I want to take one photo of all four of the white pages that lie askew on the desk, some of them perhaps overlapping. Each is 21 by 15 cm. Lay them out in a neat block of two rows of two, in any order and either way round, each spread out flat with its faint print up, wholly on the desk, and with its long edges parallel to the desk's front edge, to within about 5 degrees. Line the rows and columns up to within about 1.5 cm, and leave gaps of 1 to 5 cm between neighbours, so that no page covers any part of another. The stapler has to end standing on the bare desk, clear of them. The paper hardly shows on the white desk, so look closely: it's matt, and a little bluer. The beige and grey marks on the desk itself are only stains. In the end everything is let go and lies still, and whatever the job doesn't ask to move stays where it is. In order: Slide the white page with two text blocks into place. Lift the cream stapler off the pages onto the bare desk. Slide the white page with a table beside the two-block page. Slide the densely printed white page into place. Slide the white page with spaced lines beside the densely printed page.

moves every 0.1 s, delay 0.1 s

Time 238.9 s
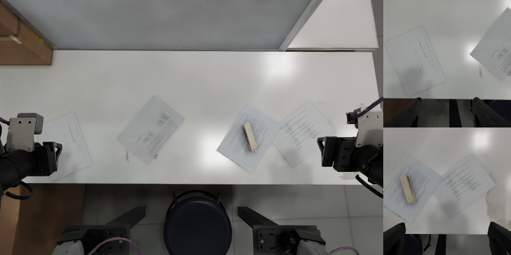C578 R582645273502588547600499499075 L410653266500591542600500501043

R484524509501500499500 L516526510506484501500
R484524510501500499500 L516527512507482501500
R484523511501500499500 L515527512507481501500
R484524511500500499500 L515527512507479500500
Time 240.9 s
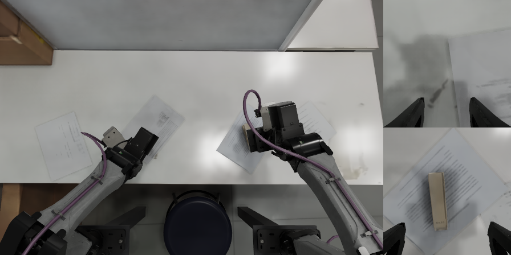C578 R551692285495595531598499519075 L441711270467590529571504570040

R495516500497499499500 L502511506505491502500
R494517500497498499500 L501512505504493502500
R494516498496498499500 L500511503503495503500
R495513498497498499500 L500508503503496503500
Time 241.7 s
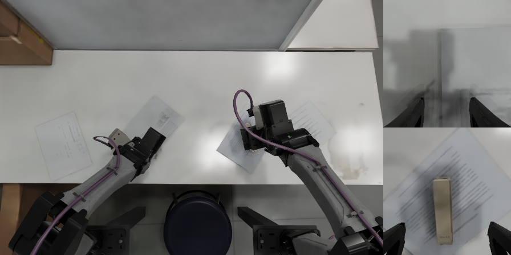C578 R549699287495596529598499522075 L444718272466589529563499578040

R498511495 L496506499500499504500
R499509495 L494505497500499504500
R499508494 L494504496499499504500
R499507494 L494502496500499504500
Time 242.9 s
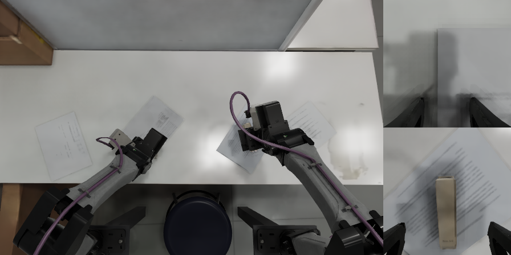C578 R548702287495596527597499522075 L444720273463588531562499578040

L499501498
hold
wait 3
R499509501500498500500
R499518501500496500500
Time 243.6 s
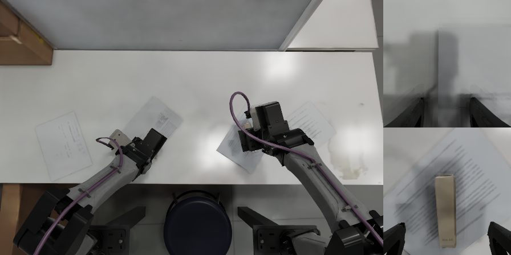C578 R548702286496596526598498522075 L443720272462588530562500578040

R498517502501496500500
R497517505502495500500
R496512509504496501500
R496512509504496501500
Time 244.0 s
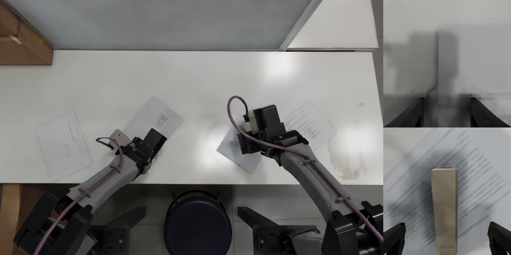C578 R549708284496597524597498523075 L443720272462588530562500578040

R497512507503496501500
R497509507503496501500
R496507508503496501500
R496506507503497501500
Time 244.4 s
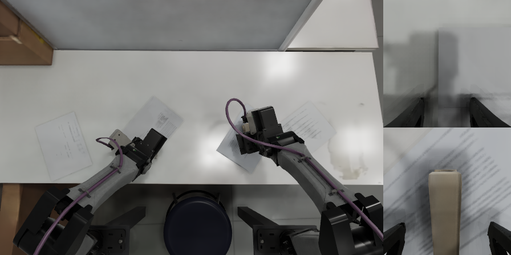C578 R548713285496597524597498525075 L443720272462588530562500578040

R497507506503497501500
R497508505502497501500
R497505505502497501500
R497502506502498501500
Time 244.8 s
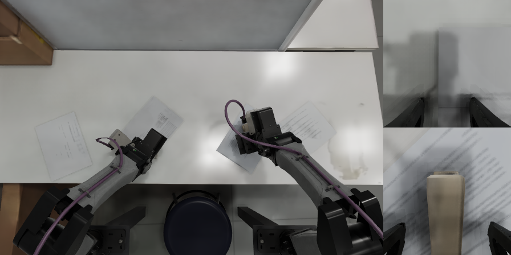C578 R548715285496597524597497525075 L443720272462588530562500578040

R497500505502498502500
R497499505502498502500
R498499504502498501500
R498500503502498501500
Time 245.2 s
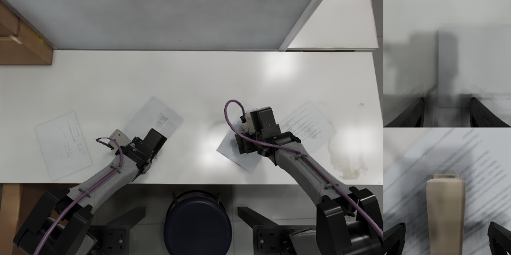C578 R548716286496597525597497525075 L443720272462588530562500578040

R498500503
R498500502
R499499502
hold
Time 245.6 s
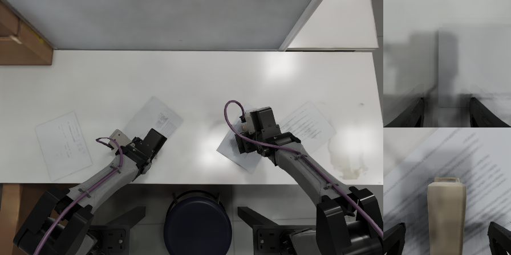C578 R548716286496596527596497527075 L443720272462588530562500578040

hold
hold
R500500500500500501460 L501500500500500500460
R500500500500500501460 L501500500500500500460
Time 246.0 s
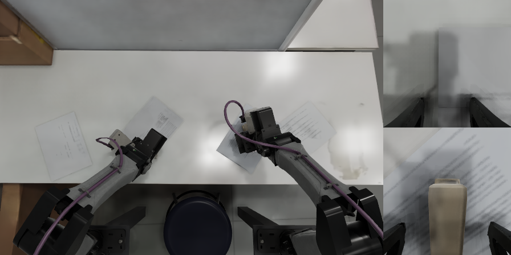C578 R548715287495596527596497527066 L443720272462587530562500578029

R500500500500500500460 L500500498499500500482
R500500499499500500464 L501500500500500500492
R501500499499500500474 L500500501500500500492
R501500500499500500479 L500500501500500500492
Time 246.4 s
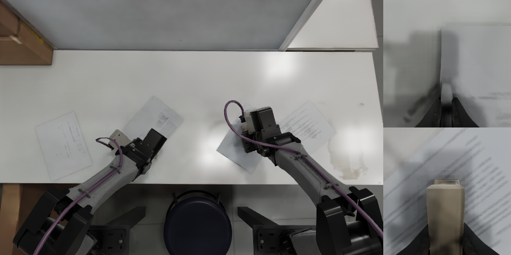C578 R547715287495596527596498527022 L443720272463588530562500578008

R500500499499500500479
R500500499500500500479
R502491500 L501494507500502500492
R504482501 L501488512500505500492
R516477506 L504487521501508500492
R529473512 L506486530502511499492
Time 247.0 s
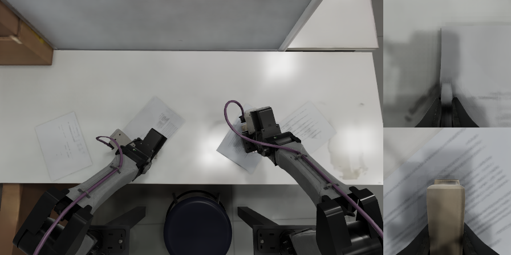C578 R548715286495597525596498528022 L443720272463588529565502576008

R537471518 L506486536503511499492
R539472521504499500490 L507489538504512499492
R537475521504497500490 L508492540504513499492
R535478521504497501490 L509494539504513499492
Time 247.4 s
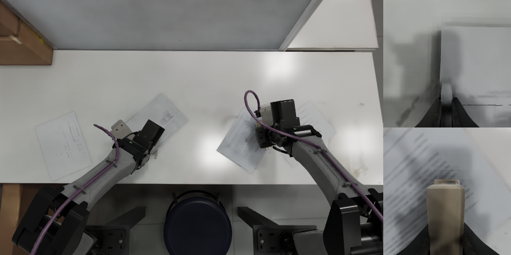C578 R560711289496597523597498525022 L444718278466589531573504568008

R537483520504497501490 L509493542505513499492
R538488519503496500490 L510492544506513499492
R537492518502496500490 L510492544506513498492
R538493518501496500490 L511492544506513498492
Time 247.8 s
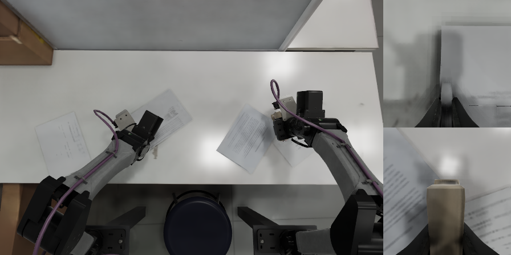C578 R574707295496597525597498525022 L445718286471590533581505558008

R538492518501496501490 L511492544506514498492
R538492519502497501490 L511491545506513498492
R538493518502497500490 L511491545506513498492
R538495517502497500490 L512491546506513498492
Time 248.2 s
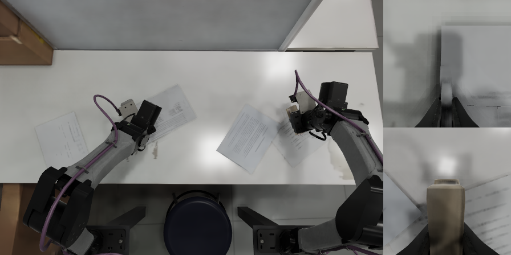C578 R587707300496597525597498525022 L447718295476590536588504547008

R537495517501497501490 L511491545506513498492
R538495518501497501490 L512491545506513498492
R539496518502497501490 L511490546507513498492
R537496516502497501490 L512490545507513498492
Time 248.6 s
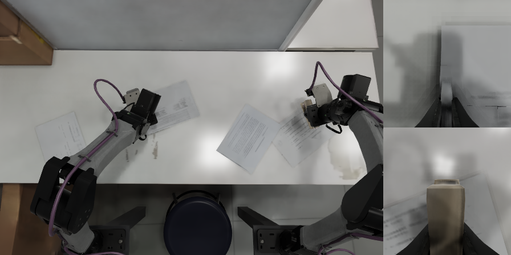C578 R601707306495597525597498525022 L450719304482591538593504535008

R538498515501497501490 L512490546507513498492
R538498516501497501490 L512490546507513498492
R537499516 L512490546506513498492
R537501515 L511490544506513499492
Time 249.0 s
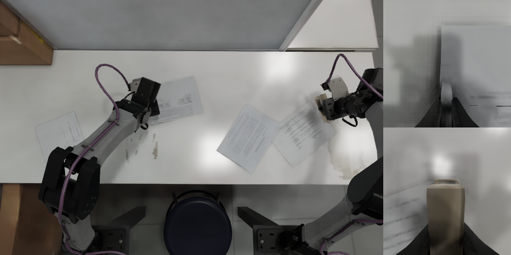C578 R614708311495596526597498526022 L453719314489591540597502523008

R535502513 L511490542505512499492
R531502512 L509491537505511499492
R523501508 L507492531505509499492
R516502506 L505493527504507499492
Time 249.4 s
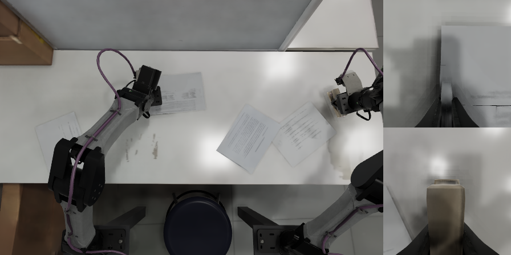C578 R627711316496596527596497526022 L456719323495591542599501510008

R511504505 L504494526504506499492
R509505506 L504494526505505499492
R509505505 L503494524505504499492
R508502505 L502494522506503499492
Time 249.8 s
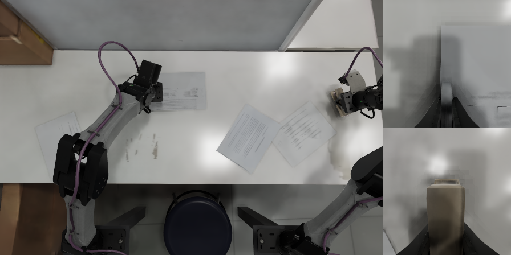C578 R631713318495597526596498527022 L458719327498591541600501503008

R507499504 L502493521506502499492
R505500504 L501493521506501498492
R503502504 L502494522506501498492
R502504504 L502496522506501498492
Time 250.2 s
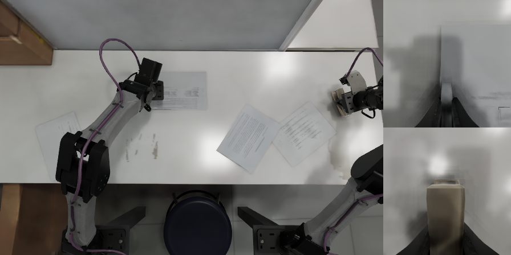C578 R633715318495597525596498528022 L458720329499591541600501500008

R501503504 L501496520505501498492
R501501503 L500496517505500499492
R501501503 L499496515505500499492
R501501503 L498496514505499499492
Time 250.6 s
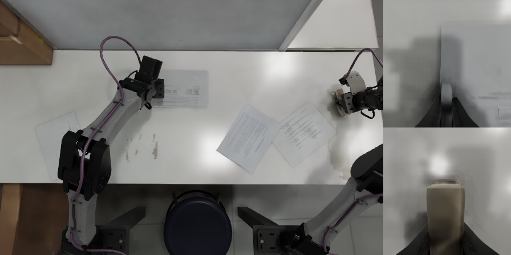C578 R633716318494597525596499528022 L459720331500591542600501498008

R501501502 L498496514505499499492
R501501502 L498496514505499499492
R501500502 L499495514505499499492
L499496512504499499492
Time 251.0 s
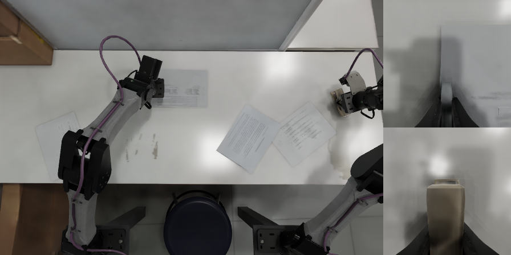C578 R633716318494596526596499528022 L459720332500590543600501498008

L499496508503499499492
L500497505
L501497502
L501497501
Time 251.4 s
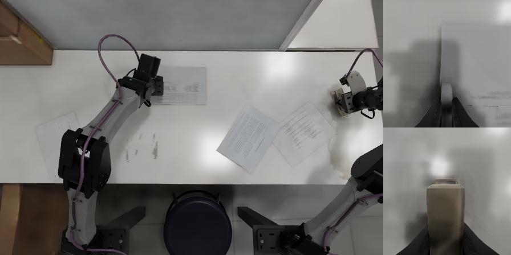C578 R633716318493596526596499528022 L458720334500589545600500499008

L501498500
L501498500
L501498500
L501498500
L501498500
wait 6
R500500500500500499525 L500496499500500500533
R500500500500500499525 L500492499500500500533
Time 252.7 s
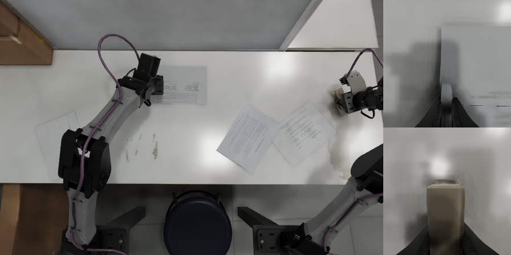C578 R633716318493596526596499528023 L459719335501589545600500499012

R500490500500500499521 L494483497500504500523
R500480499 L489474495500508500500
R493467498499498500500 L478472490500513500500
R485458496499495500500 L467470486501517499500
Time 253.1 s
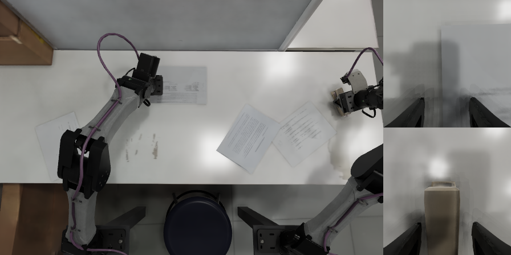C578 R634714319494596528596498528046 L457718334502590544600501495040

R480456493499493500500 L465474486501519499500
R469458491499490500500 L465479488502520498500
R459458493501488499500 L469483487503522498500
R451462492502486499500 L469486483502523498500
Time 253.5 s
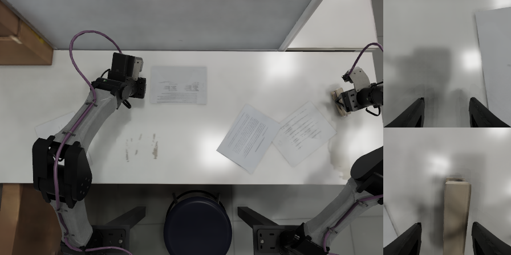C578 R629707318492596525594499533046 L444713330507590542598501482040

R447472489501486500500 L468485483503524497500
R450479490501486500500 L466484485504524497500
R452483491502487500500 L466485484504524497500
R467485495503491500500 L480487488504519497500
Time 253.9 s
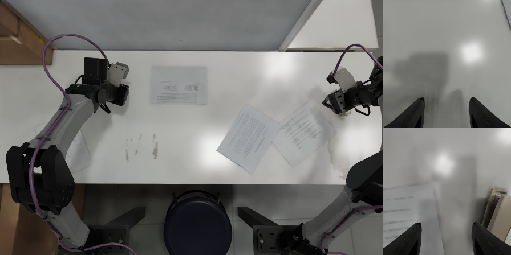C578 R614702315489597522589500546046 L430712325515591539594499465040

R467485496503491500500 L481489486503520497500
R464486496504491500500 L479491482502521497500
R456487492503490500500 L472492477501523497500
R462486494503491500500 L476491480501517497500
